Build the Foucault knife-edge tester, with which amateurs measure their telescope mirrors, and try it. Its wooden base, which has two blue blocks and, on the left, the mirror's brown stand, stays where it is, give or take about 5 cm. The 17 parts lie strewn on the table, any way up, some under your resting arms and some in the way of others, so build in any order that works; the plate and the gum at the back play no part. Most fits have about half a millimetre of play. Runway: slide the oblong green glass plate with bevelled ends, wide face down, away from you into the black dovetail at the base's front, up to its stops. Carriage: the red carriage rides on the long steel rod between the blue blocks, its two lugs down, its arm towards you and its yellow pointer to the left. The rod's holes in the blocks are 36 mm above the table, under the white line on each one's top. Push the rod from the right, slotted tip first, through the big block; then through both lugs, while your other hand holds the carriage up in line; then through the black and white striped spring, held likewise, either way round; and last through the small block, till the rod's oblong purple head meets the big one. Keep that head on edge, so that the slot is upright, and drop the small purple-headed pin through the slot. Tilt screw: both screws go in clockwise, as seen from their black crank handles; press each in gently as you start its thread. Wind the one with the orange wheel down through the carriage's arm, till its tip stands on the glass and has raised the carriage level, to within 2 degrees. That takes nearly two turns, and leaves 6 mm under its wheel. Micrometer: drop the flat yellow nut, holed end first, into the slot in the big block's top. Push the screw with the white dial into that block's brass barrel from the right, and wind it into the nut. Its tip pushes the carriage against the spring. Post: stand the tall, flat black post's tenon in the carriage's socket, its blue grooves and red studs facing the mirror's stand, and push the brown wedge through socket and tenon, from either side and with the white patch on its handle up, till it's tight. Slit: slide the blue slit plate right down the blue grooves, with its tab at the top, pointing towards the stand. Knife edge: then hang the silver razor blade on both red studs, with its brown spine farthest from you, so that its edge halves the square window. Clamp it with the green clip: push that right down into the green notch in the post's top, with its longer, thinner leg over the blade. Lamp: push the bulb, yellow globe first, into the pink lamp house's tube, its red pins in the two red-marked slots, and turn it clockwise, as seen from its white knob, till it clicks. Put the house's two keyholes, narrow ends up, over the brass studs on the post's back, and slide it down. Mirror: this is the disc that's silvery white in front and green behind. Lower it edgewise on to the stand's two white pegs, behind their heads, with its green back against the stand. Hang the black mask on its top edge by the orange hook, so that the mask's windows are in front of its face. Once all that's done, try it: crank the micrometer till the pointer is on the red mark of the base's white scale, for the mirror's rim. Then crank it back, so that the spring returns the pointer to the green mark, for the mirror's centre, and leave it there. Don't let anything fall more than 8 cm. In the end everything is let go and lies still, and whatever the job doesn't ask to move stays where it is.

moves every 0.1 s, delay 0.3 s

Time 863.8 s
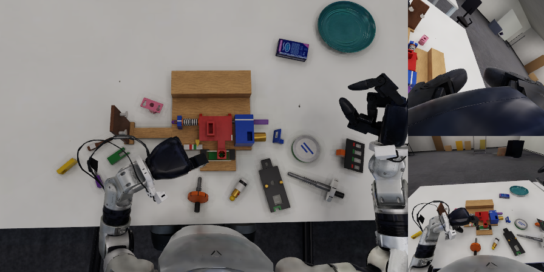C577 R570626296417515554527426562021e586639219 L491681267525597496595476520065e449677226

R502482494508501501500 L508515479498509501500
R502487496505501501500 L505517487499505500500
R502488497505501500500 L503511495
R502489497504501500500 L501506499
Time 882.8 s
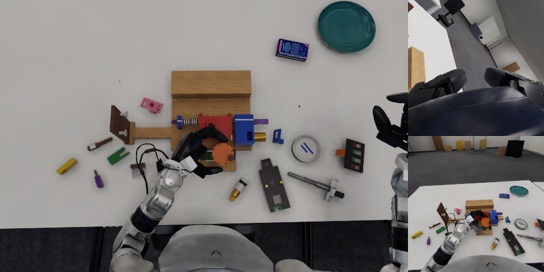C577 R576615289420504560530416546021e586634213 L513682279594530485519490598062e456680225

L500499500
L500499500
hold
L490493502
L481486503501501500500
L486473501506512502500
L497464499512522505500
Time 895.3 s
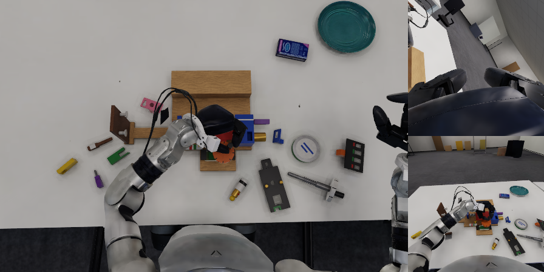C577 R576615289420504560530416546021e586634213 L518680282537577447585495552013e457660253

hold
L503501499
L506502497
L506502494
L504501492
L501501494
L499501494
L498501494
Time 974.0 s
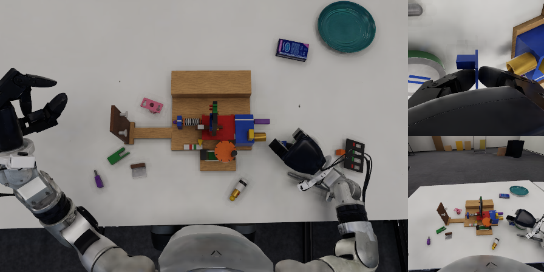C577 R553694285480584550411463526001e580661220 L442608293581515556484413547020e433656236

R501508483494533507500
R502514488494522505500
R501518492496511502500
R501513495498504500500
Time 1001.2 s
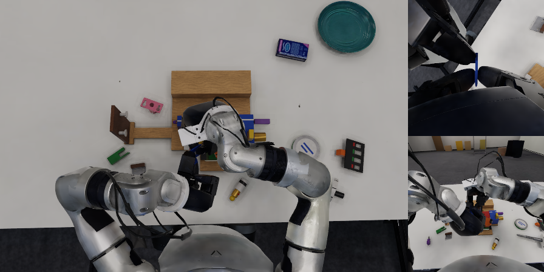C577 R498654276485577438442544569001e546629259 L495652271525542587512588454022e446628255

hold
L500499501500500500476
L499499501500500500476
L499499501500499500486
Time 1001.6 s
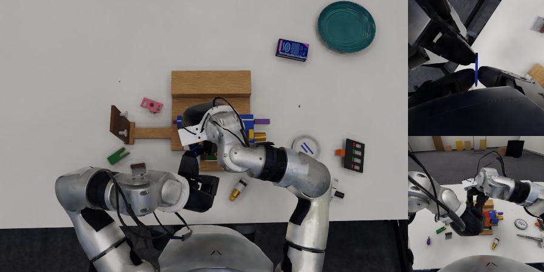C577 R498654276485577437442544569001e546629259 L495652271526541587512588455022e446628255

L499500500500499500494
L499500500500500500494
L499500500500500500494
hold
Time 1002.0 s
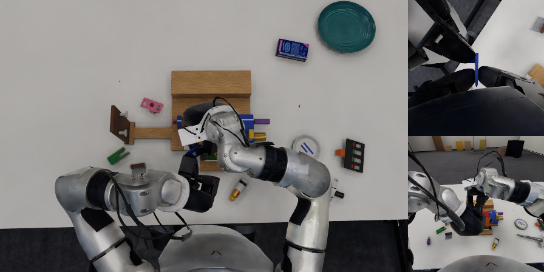C577 R498654276485577438442544569001e546629259 L495652271526541587512588455011e446628255

hold
hold
hold
R500500500500500500519
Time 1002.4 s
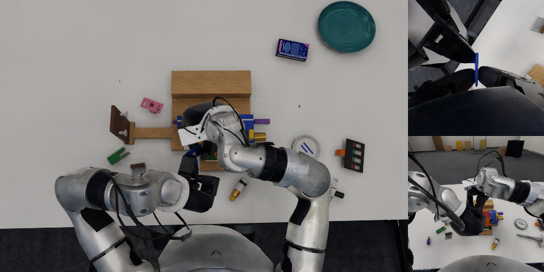C577 R498654276485577437442544568001e546629259 L495652271526541587512588454011e446628255

R500500500500500500519
R500500500500500500514
R501500500500500500510
R500500500500500500508 L502500499
R500500500500500500507 L502501499
R500500500500500500506
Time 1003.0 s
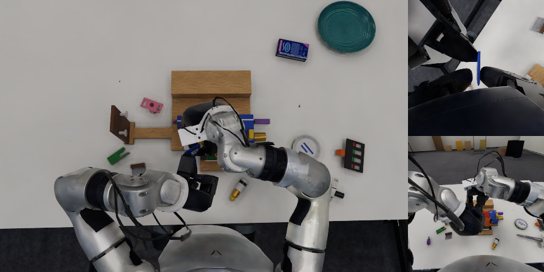C577 R498654276485577438442544569009e546629259 L494652271525541588512589455011e446628255

R500500500500500500505
R500500500500500500505
R500500500500500500505
R500500500500500500505
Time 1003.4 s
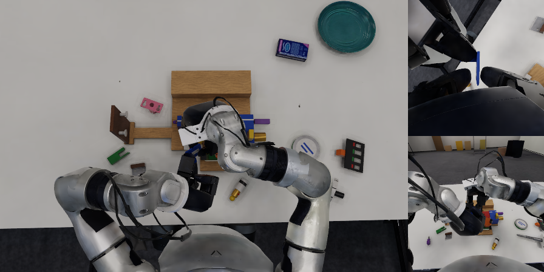C577 R498654276484577438442544569012e546629259 L495652271526541588512589455011e446628255

R500500500500500500505
R501491507500500500505
R503483513
R502476519501499510500
R500475519503497519500 Le494490494
R501474518506496529500 Le493487492
R503474518508498534500
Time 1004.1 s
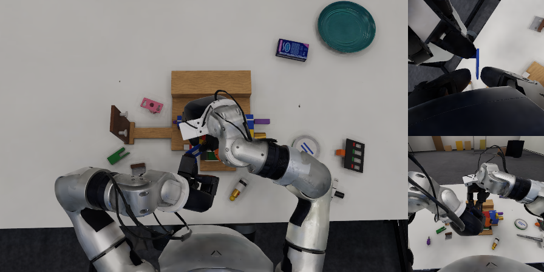C577 R498651279484577438442544569012e546628258 L495652271526541588512589455011e446628255

R510472518511501536500
R514468518513503536500 L499498501
R523466518516506535500 L492488508495491491494e486489484
R530465518517509534500 L486478514491482481494e479489477
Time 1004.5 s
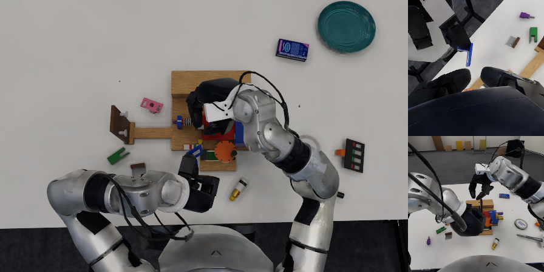C577 R501644287460572443432518571012e552633258 L495652271526541587512588455011e444625253

R540466517519513531500 L486474517486478473494
R545466515520515529500 L491478513483482470494
R553467511521518527500 L492478513484484468494
R558467508522519525500 L492478513485486466494
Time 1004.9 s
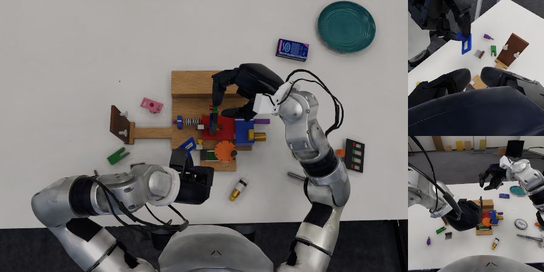C577 R511636295428558463443480579012e562642254 L491648274519544588529583452011e439623248

R563469502522521521500 L493479512485488465494
R565470498523522519500 L495480512486490464494
R566473490522523515500 L496481511487491464494
R566474485522523513500 L495481511488491463494
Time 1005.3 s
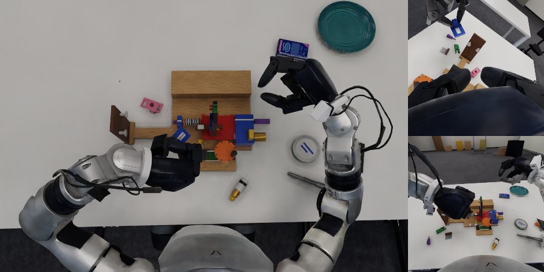C577 R532628301408538496475449582012e570650246 L488643279519557580565554446011e434626243

R564475478522523510500 L495481510488492463494
R562475474523523508500 L496480510489492462494
R553477471520521504500 L497481510488492462494
R545479471518519502500 L497482509488492462494
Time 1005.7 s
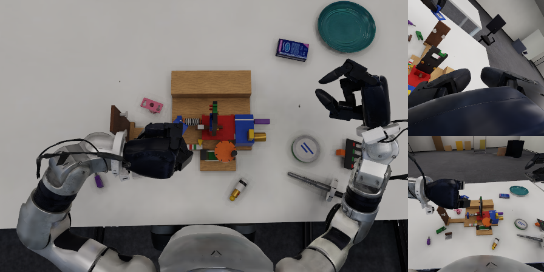C577 R556622299407520532510430570012e576657236 L486640282534562571585512449011e430632239

R525485480511512500500 L497483509487492463494
R508490489506505499500 L497483510486491464494
R498495496502500498500 L498485510484490465494
R497498498 L498488510482489467494
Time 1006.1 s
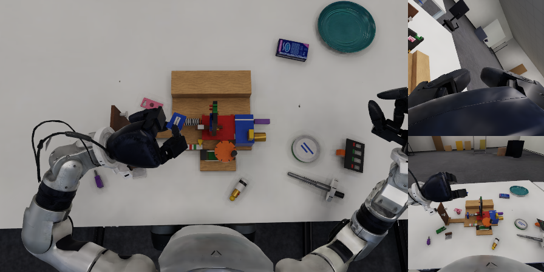C577 R576616290418504558530418549012e578660228 L485638286552556564586466461011e429639236

R497499499 L500490509480489469494
R497499499 L500491509479489470494
R498499499 L501495509476488472494
R498500499 L503498508474488475494
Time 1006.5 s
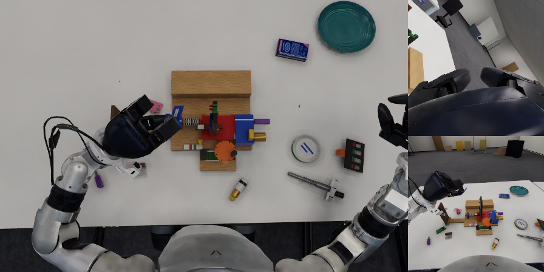C577 R577615289420503560531417545012e579661227 L485636290564548560568428485011e429647234

R498500499 L505501508471488478494
R498501500 L506505507469489481494
L507510507467489485494
L509513506465490488494
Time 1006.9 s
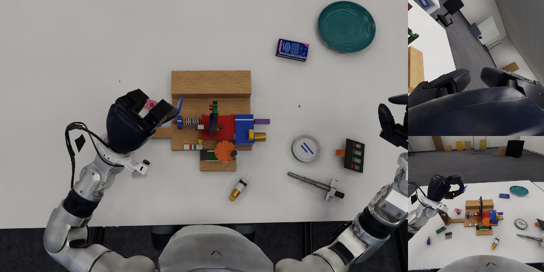C577 R577614289420503560530416545012e579660227 L485636293570545556542411519011e431653234

L512517505464491492494
L513521503462491494494
L514525502462491498494
L514529502461491500494
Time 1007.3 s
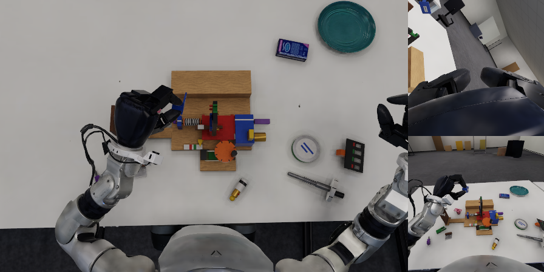C577 R577614289420504560530416545012e579660227 L488639296572553545521422558011e435656238

L514533501461491502494
L514536502461489503494
L513536501465489505494
L512534500469490507494
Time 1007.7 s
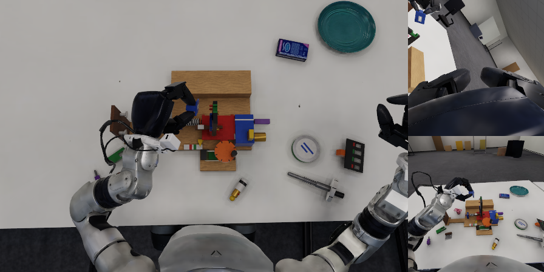C577 R577615289420504560530416546012e579660227 L495647297572566523513455589011e443653249

L507528500479492506494
L504523500487494505494
L502514497493498503494
L500504499
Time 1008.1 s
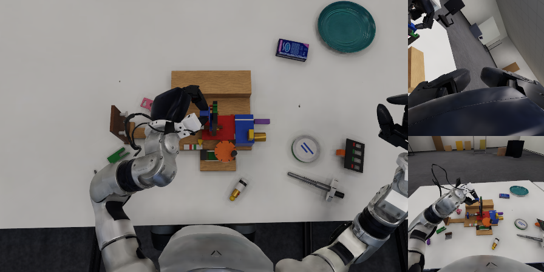C577 R577615289420504560530416545012e579660227 L501658298567574501505495600011e453649257

L499498500
L498496502503500502494
L498496502503500502494
L498496501503500501494
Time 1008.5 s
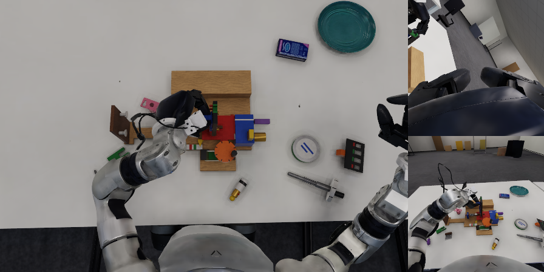C577 R577615289420504560530416545012e579660227 L502664297565576495502506600011e455647258

L499496501
L500497500
L499498500
hold
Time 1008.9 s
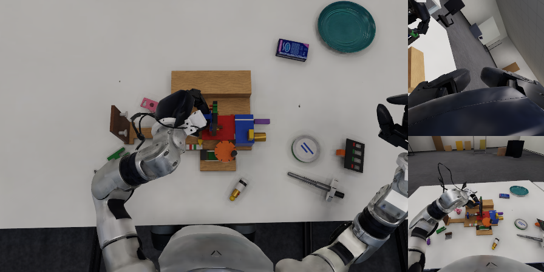C577 R577615289420504560530416545012e579660227 L502663297565576496502504600011e454647258

hold
hold
hold
L501503501500500502494
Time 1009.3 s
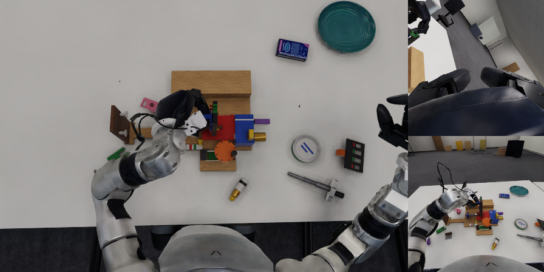C577 R577615289420504560530416546012e579660227 L502663297565576497502503600011e454647258

L502506502501500503494
L502506503501500503494
L502504502
L501502501
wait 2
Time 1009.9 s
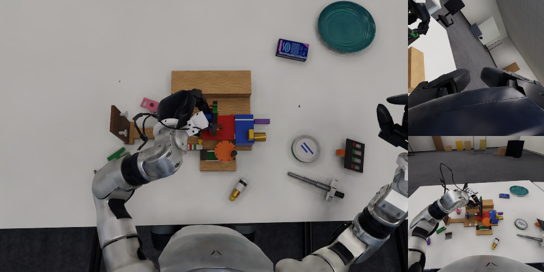C577 R577615289420504560530416546012e579660227 L502664297563578497502502600011e455647258

hold
L500501501
L501502501
hold
hold
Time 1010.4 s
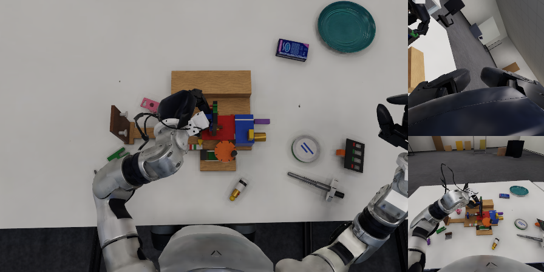C577 R577615289420504560530416546012e579660227 L503664298562578497502502600011e455647258

hold
hold
L500502500
L500503500
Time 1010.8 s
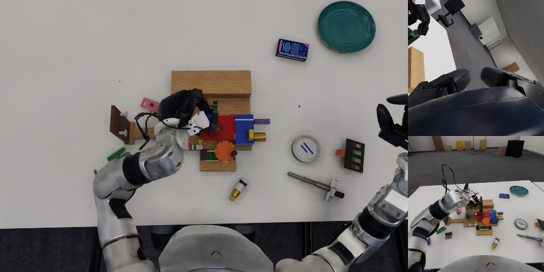C577 R577615289420504560530416546012e579660227 L503665298562578498502502600011e455647258

L500504500
L500504499
L500504499
L500505499
L500506499
L500500500500500500494
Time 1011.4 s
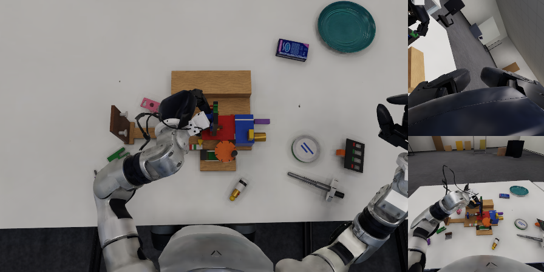C577 R577615289420504560530416546012e579660227 L503665298562578498502501600011e455648258

L500500500
hold
hold
hold
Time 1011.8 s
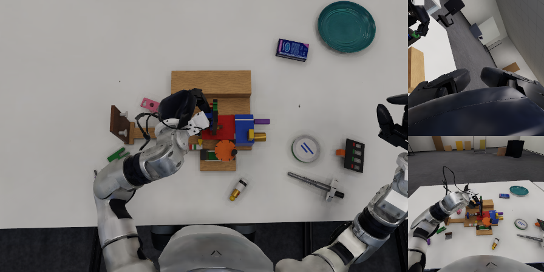C577 R577615289420504560530416546012e579660227 L503666298563578499501500600011e455648258

hold
L500498500
L500496500
L499497500
L500498500
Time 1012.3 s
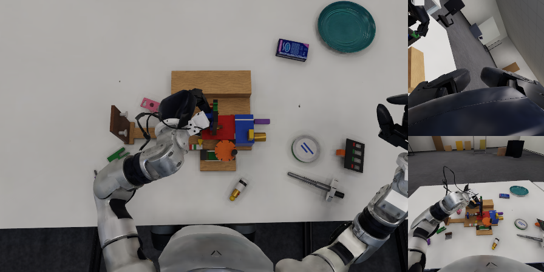C577 R577615289420504560530416546012e579660227 L503666298563578499501501600011e455648258

hold
hold
L500499497500500497494
L500499495500501495494
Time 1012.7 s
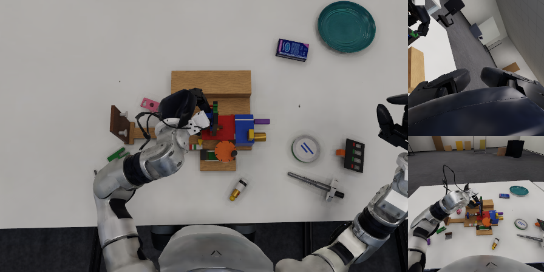C577 R577615289420504560530416546012e579660227 L503665298562578499501501600011e455647258

L501499495500501496494
L501499497
hold
L501500498
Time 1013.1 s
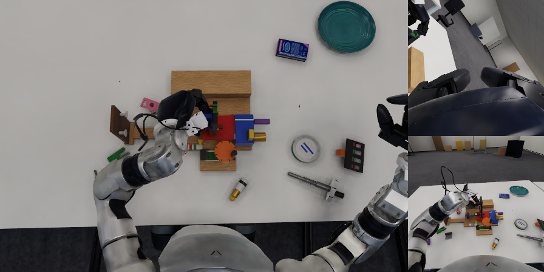C577 R577615289420504560530416546012e579660227 L503665298565576498501501600011e455648257

L501501498
hold
hold
hold
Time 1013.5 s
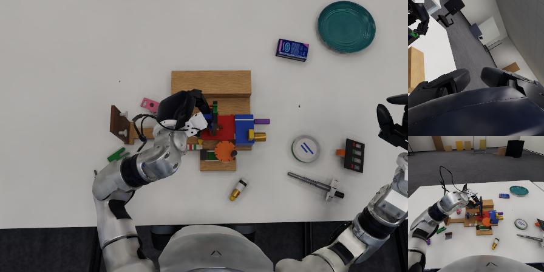C577 R577615289420504560530416545013e579660227 L503664298565576499502501600011e454649257

L500501499
hold
hold
hold
hold
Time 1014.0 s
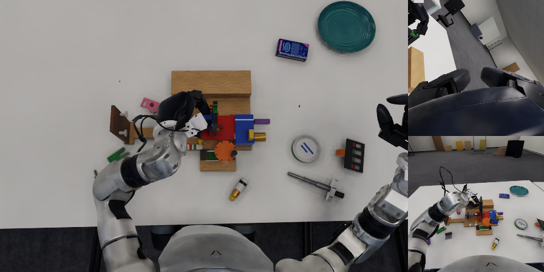C577 R577615289420504560530416545013e579660227 L503665297565576498502501600011e454649257

L500501500
L500503500
L500504500
L500505501
L500500500
hold
